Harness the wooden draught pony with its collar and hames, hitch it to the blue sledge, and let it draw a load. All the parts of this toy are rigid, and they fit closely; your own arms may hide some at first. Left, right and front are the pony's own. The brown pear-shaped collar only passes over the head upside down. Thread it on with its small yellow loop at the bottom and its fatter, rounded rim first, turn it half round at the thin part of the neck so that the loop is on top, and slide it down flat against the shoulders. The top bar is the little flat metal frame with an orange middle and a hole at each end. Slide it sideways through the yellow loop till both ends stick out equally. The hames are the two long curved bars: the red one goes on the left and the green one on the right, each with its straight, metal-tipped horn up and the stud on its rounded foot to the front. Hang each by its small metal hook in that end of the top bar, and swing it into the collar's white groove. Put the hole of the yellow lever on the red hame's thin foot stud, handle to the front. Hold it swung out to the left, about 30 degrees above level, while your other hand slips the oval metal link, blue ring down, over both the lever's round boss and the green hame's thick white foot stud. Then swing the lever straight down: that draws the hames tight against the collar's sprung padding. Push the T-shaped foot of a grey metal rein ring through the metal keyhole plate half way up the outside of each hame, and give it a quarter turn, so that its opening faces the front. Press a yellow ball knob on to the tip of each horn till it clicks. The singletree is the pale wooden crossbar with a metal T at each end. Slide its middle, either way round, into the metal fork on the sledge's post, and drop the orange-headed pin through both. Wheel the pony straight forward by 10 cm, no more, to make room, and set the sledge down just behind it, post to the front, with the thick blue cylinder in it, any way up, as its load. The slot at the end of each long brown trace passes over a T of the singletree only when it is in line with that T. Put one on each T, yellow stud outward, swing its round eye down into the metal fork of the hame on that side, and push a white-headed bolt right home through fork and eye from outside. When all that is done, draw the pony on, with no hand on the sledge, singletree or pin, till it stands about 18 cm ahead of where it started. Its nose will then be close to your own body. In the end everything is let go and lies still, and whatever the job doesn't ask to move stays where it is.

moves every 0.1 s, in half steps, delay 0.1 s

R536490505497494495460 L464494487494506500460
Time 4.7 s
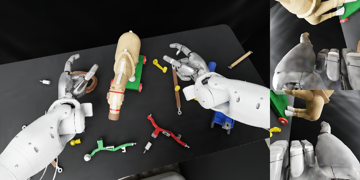C571 R532646336406506535468448421094e613587251 L454639323566512574427534559095e416587212

R570482507494488492460 L430488474487512501460
R599472508491486487473 L405480461484512504473
R612468506490484483489 L394476453483514504488
R619460503490484481500 L390472445480512505495
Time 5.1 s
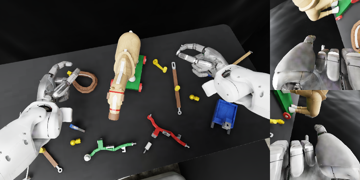C571 R548641336404514525472446421043e621579247 L439636316572520566432539562043e409580205

R616458496488484481500 L393470440478512505500
R615456492491488479500 L399466435478510505500
R613456487491488479500 L402466432480508507500
R610456480489488479500 L405464427480508507500
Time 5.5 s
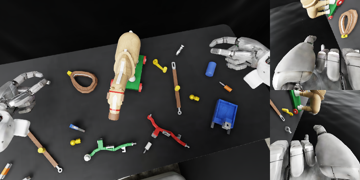C571 R573632335405530512472444422040e631569239 L417630303576533555436547561040e401569191

R609454476489490479500 L408462423480506505500
R596456479492494482500 L413462420482506506500
R582462479494494482500 L416462417482506508500
R544480488496496491500 L428466426483502508500
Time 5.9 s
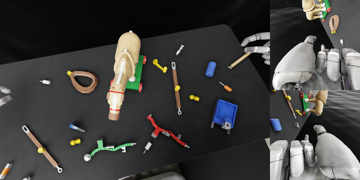C571 R595623330411545502469443424040e637564230 L398622287578545545437553557040e399563177

R511494499 L440470435486500507500
L470482465493502502500
L492494492
hold
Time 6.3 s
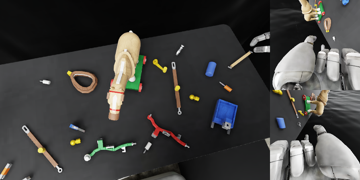C571 R598621329412547501469443424040e638563229 L388617276576551540435555553040e399561168

hold
hold
L515520529499512520483
L531542557497524538483
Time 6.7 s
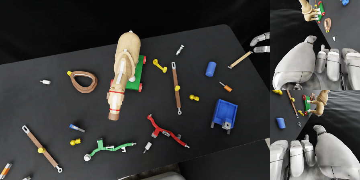C571 R598621329412547501469443424040e638563229 L389618277575553539435553554035e399561170

L543548568497532543495
L541550568497534545500
L539548566497534545500
L542548564499536545500
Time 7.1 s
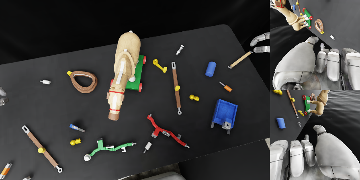C571 R598621329412547501469443424040e638563229 L397628291560577521435532568023e400562186

L541546560501536544500
L539544557501536544500
L538542555499538543500
L538542553501538544500
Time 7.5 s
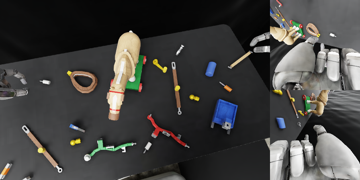C571 R598621329412547501469443424040e638563229 L406638304534594508448512585023e404563202

L537540551501538544500
L537540549501538544500
L536538546502538542500
L535538542502540542500
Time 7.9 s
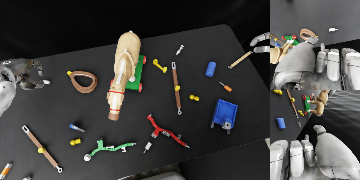C571 R598621329412547501469443424040e638563229 L414646315502600504473497596023e413564217

L533538539502540542500
L533538539502540542500
L532536537502540542500
L535536534502540540500
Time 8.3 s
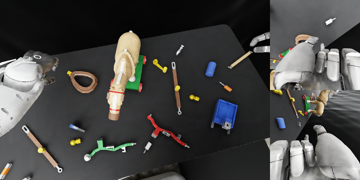C571 R598621329412547501469443424040e638563229 L420655323472595509505492600023e423567228

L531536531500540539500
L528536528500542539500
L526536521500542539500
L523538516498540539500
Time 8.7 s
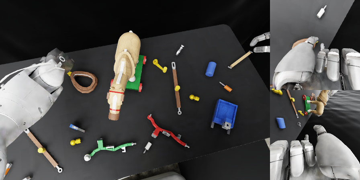C571 R598621329412547501469443424040e638563229 L426663328448583522537498593023e433572235

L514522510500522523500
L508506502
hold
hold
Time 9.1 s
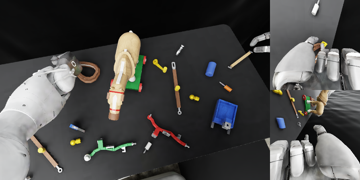C571 R598621329412547501469443424040e638563229 L428667329441575530549504587023e438575237

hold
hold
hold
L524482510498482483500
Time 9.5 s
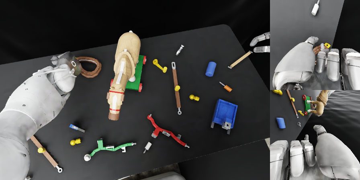C571 R598621329412547501469443424040e638563229 L428667329441575530549504587023e439575237

L547464520498466468500
L571474514497462464500
L585494505493462461500
L578516495490466465500
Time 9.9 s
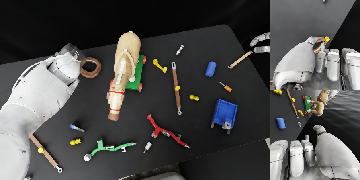C571 R598621329412547501469443424040e638563229 L440662333454588515526497596023e441574238

L564532485490466467500
L534522488494482482500
L509506496
hold
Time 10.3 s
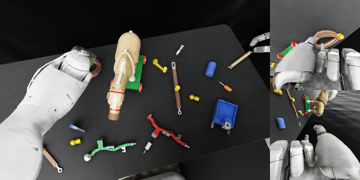C571 R598621329412547501469443424040e638563229 L450665332469595503508499600023e444578239

hold
L500518500
L500534500
L505538497498502500494
L505532497498500500494
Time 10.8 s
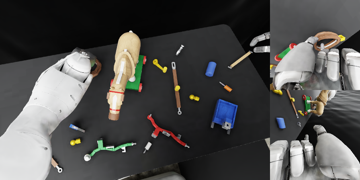C571 R598621329412547501469443424040e638563229 L450669332469595503508499600022e447581239

L505526497
L504520499
L502512499500502498483
L505506497500502498483
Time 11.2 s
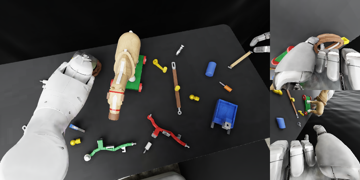C571 R598621329412547501469443424040e638563229 L450674332469595503508499600013e452586239

L500502498500500500494
L500502498500500500494
L500502498500500500494
L500484498
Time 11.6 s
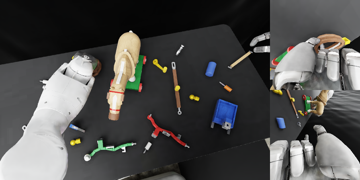C571 R598621329412547501469443424040e638563229 L450674332469595504508499600009e451586239

L500468500
L495446505
L498436501
L495458503
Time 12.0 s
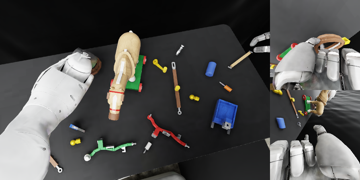C571 R598621329412547501469443424040e638563229 L451667331469595503509500600009e446579239

L497488503
hold
hold
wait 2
R463494501505490495510 L504494499502490476494
